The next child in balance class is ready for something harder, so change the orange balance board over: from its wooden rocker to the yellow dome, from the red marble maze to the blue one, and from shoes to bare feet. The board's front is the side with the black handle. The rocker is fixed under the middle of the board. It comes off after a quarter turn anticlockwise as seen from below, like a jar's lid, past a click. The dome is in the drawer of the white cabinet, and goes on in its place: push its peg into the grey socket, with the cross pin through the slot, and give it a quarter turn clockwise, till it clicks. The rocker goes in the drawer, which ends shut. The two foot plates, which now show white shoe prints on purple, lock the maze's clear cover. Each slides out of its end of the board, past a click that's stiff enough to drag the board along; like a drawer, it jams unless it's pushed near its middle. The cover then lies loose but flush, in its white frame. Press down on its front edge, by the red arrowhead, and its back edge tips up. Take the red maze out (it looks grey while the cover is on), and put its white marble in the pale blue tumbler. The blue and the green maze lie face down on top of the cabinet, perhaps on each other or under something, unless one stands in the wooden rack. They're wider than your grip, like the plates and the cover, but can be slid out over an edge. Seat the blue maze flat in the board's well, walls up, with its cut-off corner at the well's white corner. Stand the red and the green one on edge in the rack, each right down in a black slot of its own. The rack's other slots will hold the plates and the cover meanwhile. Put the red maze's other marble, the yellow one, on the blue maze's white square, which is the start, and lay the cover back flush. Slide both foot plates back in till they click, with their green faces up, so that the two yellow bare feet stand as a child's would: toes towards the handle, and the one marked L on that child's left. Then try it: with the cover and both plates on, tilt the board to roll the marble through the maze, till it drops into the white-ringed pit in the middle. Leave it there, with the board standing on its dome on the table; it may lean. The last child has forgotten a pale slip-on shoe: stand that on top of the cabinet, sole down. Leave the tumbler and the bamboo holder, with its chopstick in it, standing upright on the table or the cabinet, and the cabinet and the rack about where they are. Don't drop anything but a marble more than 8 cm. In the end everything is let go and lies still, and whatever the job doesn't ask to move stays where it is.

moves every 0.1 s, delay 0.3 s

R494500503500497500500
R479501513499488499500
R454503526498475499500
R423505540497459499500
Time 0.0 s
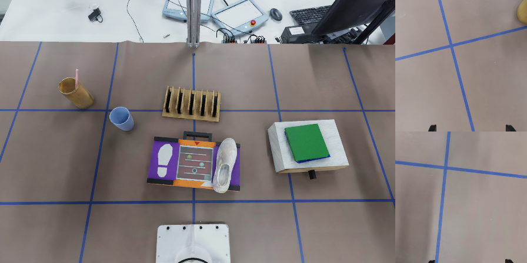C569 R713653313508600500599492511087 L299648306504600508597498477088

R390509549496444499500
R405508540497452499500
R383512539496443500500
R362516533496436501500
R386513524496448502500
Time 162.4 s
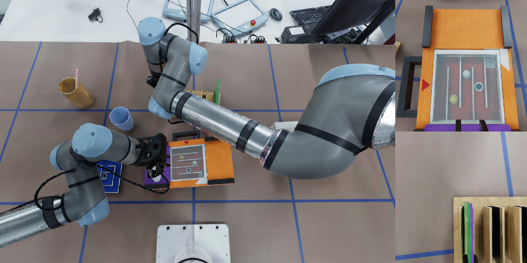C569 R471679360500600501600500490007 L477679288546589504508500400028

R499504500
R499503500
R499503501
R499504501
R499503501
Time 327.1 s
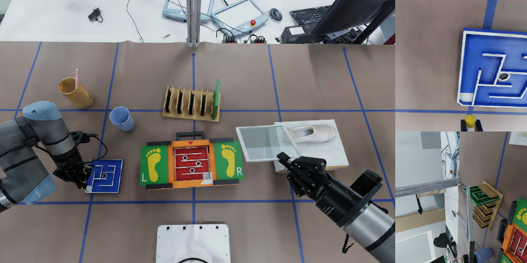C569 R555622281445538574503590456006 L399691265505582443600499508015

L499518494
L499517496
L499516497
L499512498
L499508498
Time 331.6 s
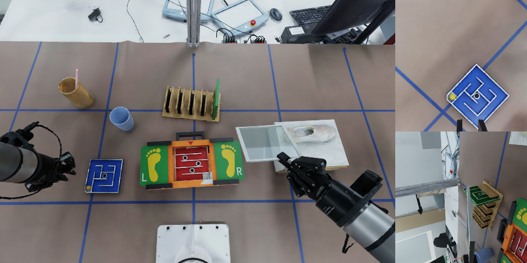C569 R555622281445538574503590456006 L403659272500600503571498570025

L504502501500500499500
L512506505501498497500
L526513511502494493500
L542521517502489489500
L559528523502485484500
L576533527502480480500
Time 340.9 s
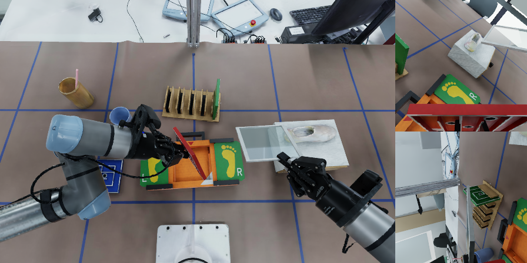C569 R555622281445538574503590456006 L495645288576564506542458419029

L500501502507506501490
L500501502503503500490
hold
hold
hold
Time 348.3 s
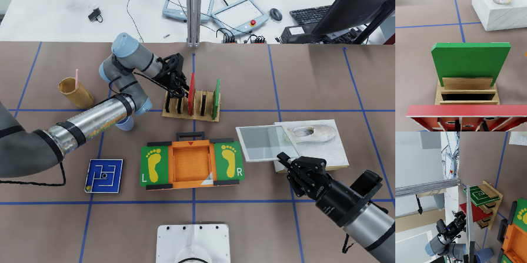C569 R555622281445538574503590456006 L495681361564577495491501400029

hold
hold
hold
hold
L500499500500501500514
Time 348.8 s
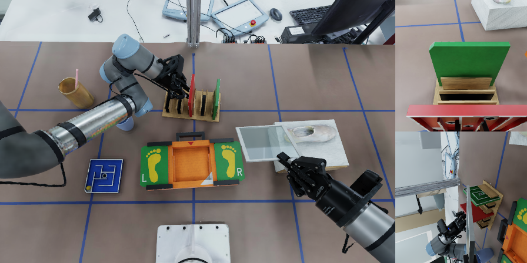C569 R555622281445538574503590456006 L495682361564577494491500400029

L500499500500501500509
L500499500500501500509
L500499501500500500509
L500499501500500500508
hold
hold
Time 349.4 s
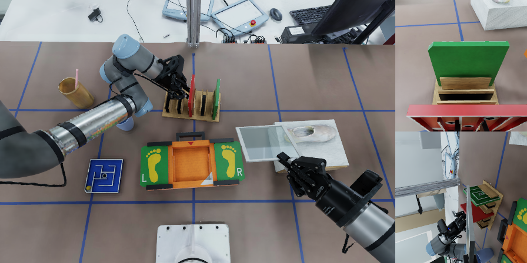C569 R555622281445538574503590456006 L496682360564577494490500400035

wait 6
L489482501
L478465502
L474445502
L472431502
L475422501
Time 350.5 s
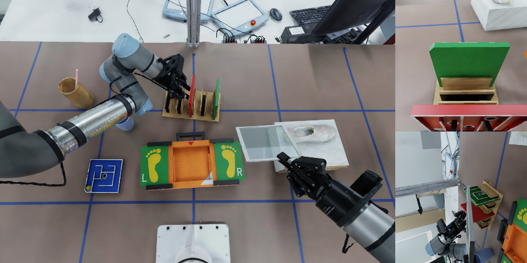C569 R555622281445538574503590456006 L495680361564577494491500400038

L477417501
L478414501
L478413500
L483434500
L488455499
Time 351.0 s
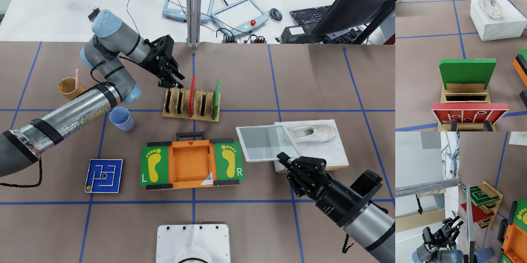C569 R555622281445538574503590456006 L488660362564577494491500400038

L493475499
L497488499
L498495499
L499498499
hold
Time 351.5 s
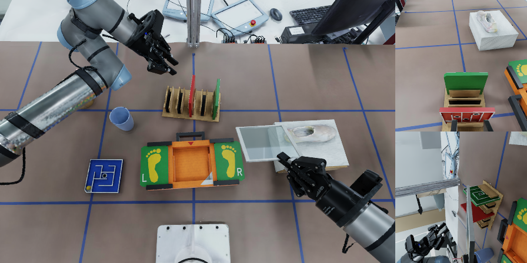C569 R555622281445538574503590456006 L483642362564577494491500400038

hold
hold
hold
L499506497
L494518489499498503500
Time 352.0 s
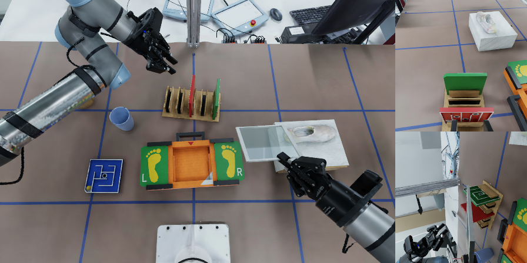C569 R555622281445538574503590456006 L483641362564577494490500400038

L486538475499496505500
L475560457498494509500
L462579437498492513500
L446592417498491517500
L454574430499493515500
L442576416499493518500
L429573403499494521500
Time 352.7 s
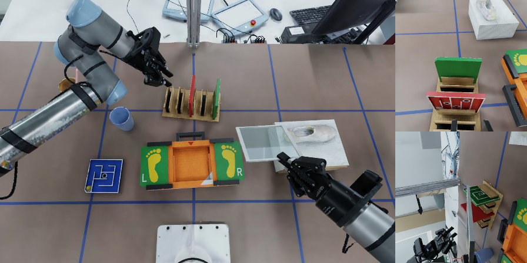C569 R555622281445538574503590456006 L477653353559581496495498400038

L441557420499496517500
L426554406500496521500
L414545397500498523500
L429532416501499519500
L418524408501500522500
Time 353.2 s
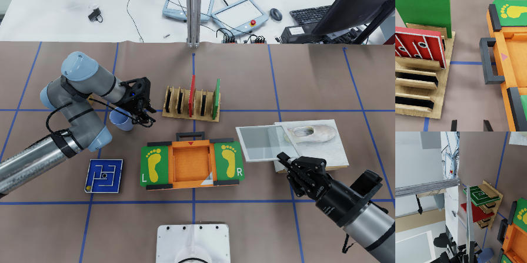C569 R555622281445538574503590456006 L459676328543590498503497400038

L412513407501501523500
L430507427501501519500
L426499426501502519500
L430492433501503519500
L435488439502504517500
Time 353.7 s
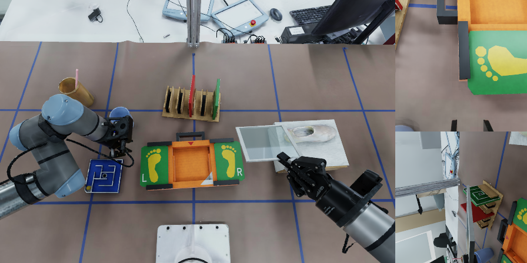C569 R555622281445538574503590456006 L436686301522598499505498400038

L447488452501504514500
L464490467501503510500
L479494481501502506500
L490497490500501503500
L496499495
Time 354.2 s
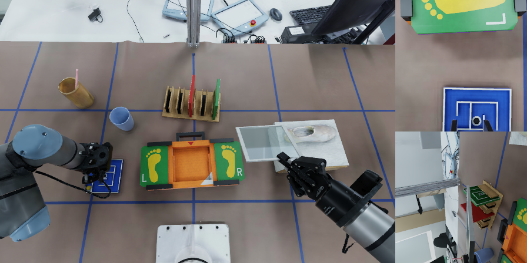C569 R555622281445538574503590456006 L416684281504600500503500400038

L498500497
hold
hold
hold
hold
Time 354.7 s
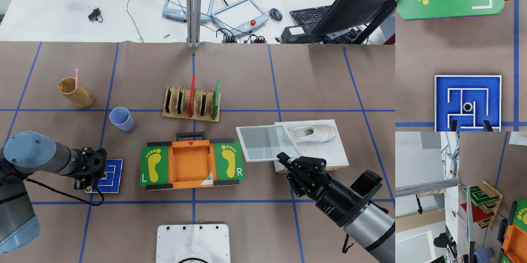C569 R555622281445538574503590456006 L412683278500600500502500400038

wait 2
L501506501
L501512500
L500517500
L500521500
L500523500
L500524500
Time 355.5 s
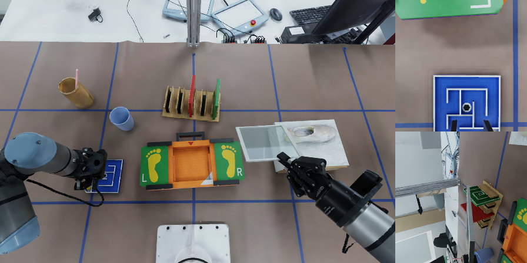C569 R555622281445538574503590456006 L412684277500600500501500400038

L500525500
L500525500
L500525501
L500525501
L500526501
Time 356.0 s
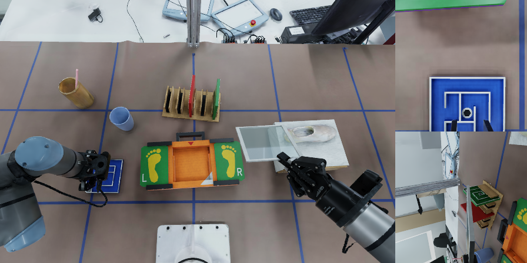C569 R555622281445538574503590456006 L412691277500600500501500400038

L500520500
L500517500
L500514500
L500513500
L500512501
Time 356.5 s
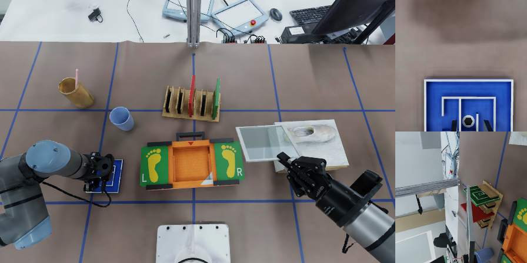C569 R555622281445538574503590456006 L412698277500600500501500400038

L500512501
L500512501
L500509501
L500506500
L500504500500500500463
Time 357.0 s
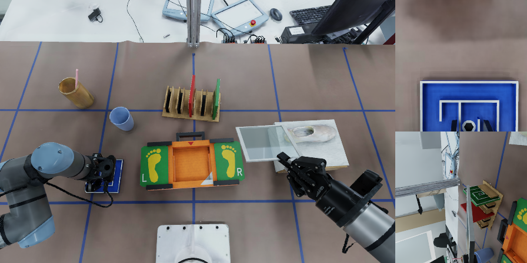C569 R555622281445538574503590456006 L412702277500600500501500400038

L500502500500500500463
L500501500500500500463
hold
L500501501500500500471
L499499501500500500471
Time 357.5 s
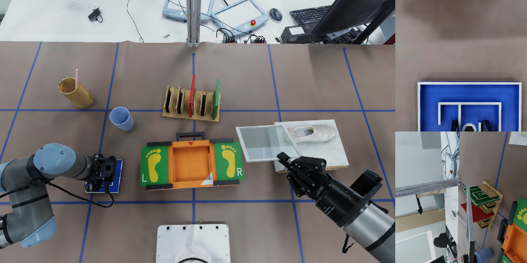C569 R555622281445538574503590456006 L412703277500600500501500400034

L499499500500500500471
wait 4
L500495501501500499490
L500490501503500498490
L500486501504500497490
L500484501505500496490
L500477501505500496490
L501471500504500495490
L501464500504500496490
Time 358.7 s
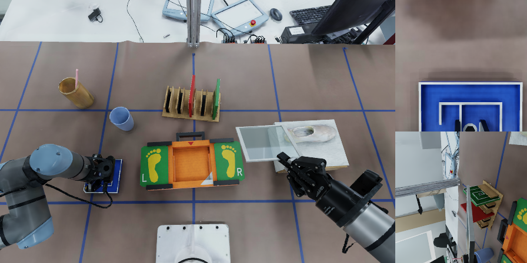C569 R555622281445538574503590456006 L412702277501600501501501400029

L501457500504500496490
L500453501503499497490
L500451501503499497490
L500450501503499497490
L500449501503500497490
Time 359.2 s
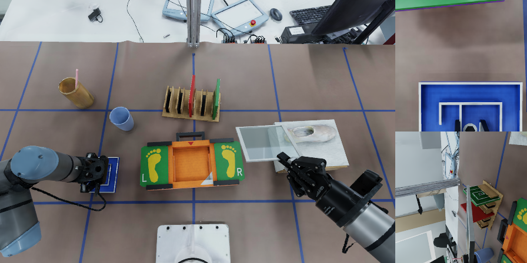C569 R555622281445538574503590456006 L412692277506600506501506400029

L500449500503500497490
L500449500503500497490
L500449500503500497490
L500449500503500497490
L500461500502500498490
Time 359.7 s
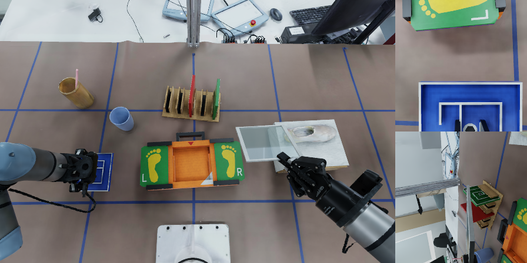C569 R555622281445538574503590456006 L412677277509599509502509400029

L500473501
L500485501
L500492501
L500497500
L500498500
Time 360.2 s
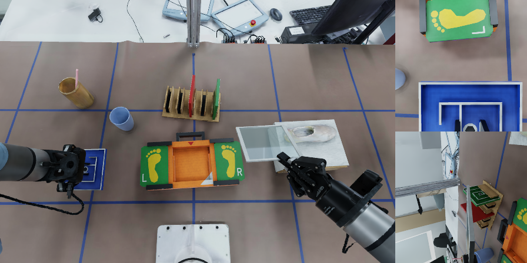C569 R555622281445538574503590456006 L412664277512599512502512401029

hold
hold
hold
hold
hold
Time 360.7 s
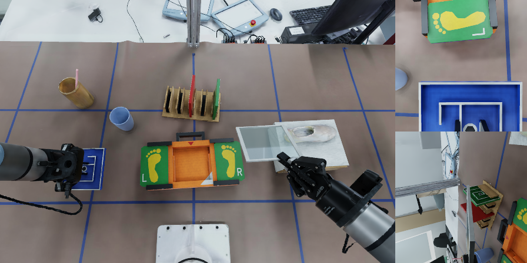C569 R555622281445538574503590456006 L412663277512599512502512401029

L502502501500498500490
L509506503499494500490
L520511507499487500490
L533516510498479501490
L547520512497472501490
L560521514496465501490
L570520513496461502490
L577517512496458502490
L579513509497457502490
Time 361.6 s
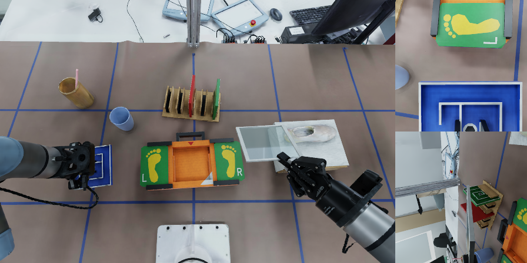C569 R555622281445538574503590456006 L417665279510599512514511402029

L578508507498459502490
L572503504499463502490
L562500502499469501490
L547499500499476501490
L531499499500485501490
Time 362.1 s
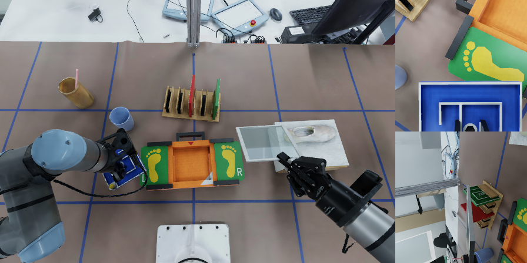C569 R555622281445538574503590456006 L441671284503599511556508418029

L519500499500491500490
L510500499500495500490
L505501499
L503501499
L502501499
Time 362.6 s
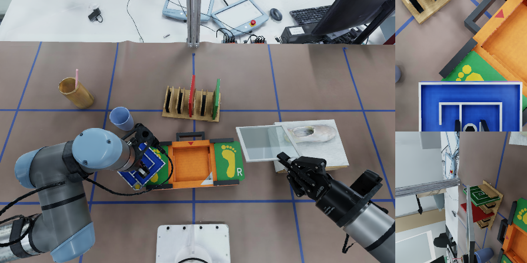C569 R555622281445538574503590456006 L454670284499599511574508433029

hold
hold
hold
L502501501500499500490
L509504503500495501490
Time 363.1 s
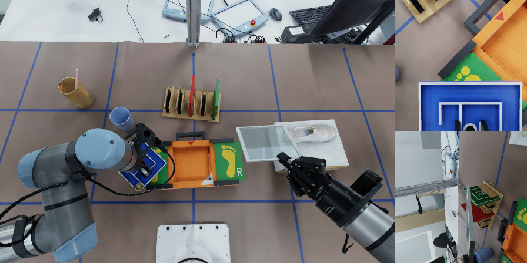C569 R555622281445538574503590456006 L455671284499599511575508434029

L521509506500488501490
L535514509501480501490
L549517512501472501490
L561519513502466501490
L570517513502462502490
L576514512503459502490
L578510511504459502490
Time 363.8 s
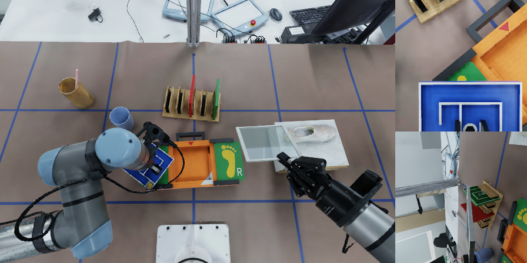C569 R555622281445538574503590456006 L463674286496599511584509446029

L576506509504460502490
L570502507504464501490
L560499505504469501490
L545497503503477501490
L529497502502485500490
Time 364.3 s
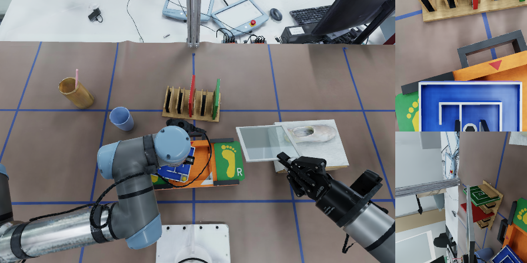C569 R555622281445538574503590456006 L484678290490599511598512485029

L517498501501491500490
L509499500501496500490
L504499500
hold
hold
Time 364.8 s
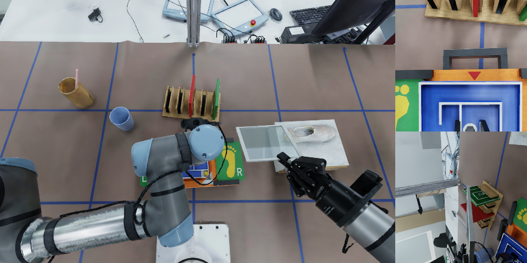C569 R555622281445538574503590456006 L497678291486598511599513508029

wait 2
L500504500499500498490
L501508500498500497490
L501512500497500495490
L500515501497500494490
L499516502497500494490
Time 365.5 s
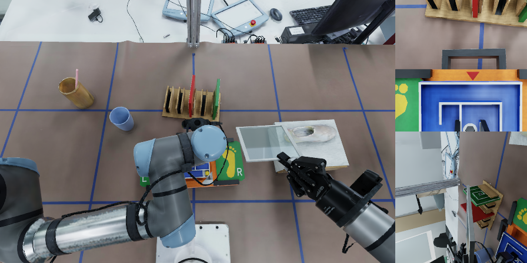C569 R555622281445538574503590456006 L498678291486598512599513509029

L499517502497500493490
L499513502498500495490
L499513502498500495490
L499512501498500496490
L499511501498500496490
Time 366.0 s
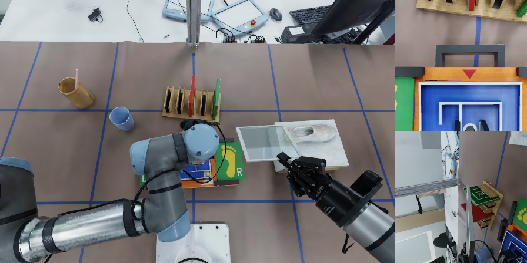C569 R555622281445538574503590456006 L499681291492599509599507508029

L499510501498500497490
L498509502
L498509502
L498509502
L498507502
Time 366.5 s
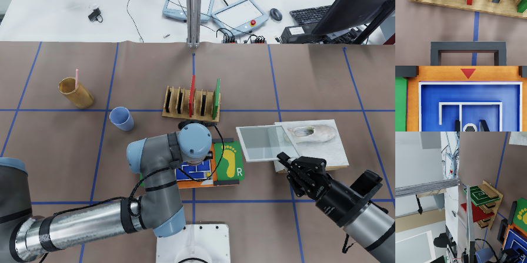C569 R555622281445538574503590456006 L499685291497600507600502508029

L498505501
L498503500
L498502498
L499502497
L499501496
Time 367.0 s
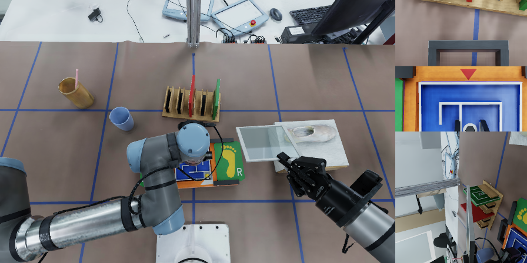C569 R555622281445538574503590456006 L499687291498600506600502508029

L499501496
L499500497
L499502498
L499503499499500500490
L499503499498500500490
L499504499
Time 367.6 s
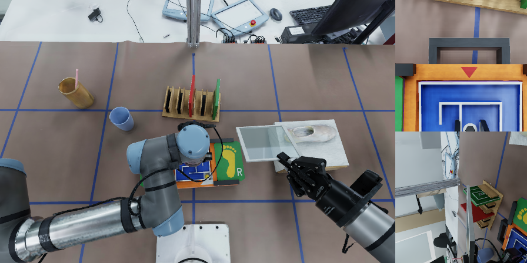C569 R555622281445538574503590456006 L499687290498600506600502508029

L499505500497500500490
L499504501
L500503501
L500503501498500499490
L500503502
L500504502
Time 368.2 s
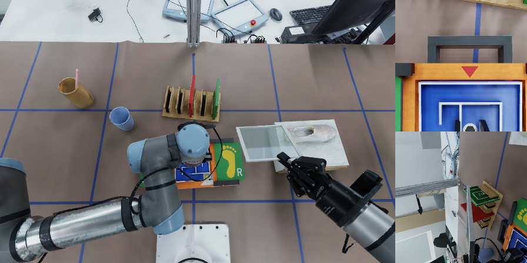C569 R555622281445538574503590456006 L499688290498600504600502508029

L499503502
L499503502
L499503502
L498504502
L498503502
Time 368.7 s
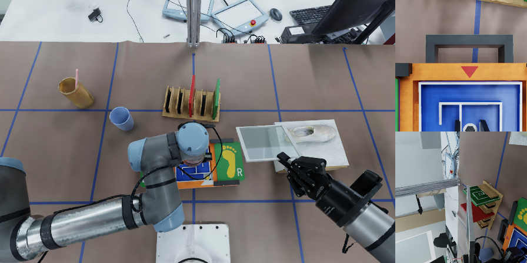C569 R555622281445538574503590456006 L499689290499600503600501508029

L498503502
L498502502
L498502501
L498501501
L498501501
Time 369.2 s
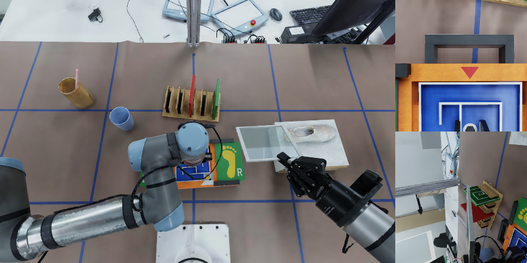C569 R555622281445538574503590456006 L499690290499600502600501508029

L498501501
hold
hold
hold
hold
hold
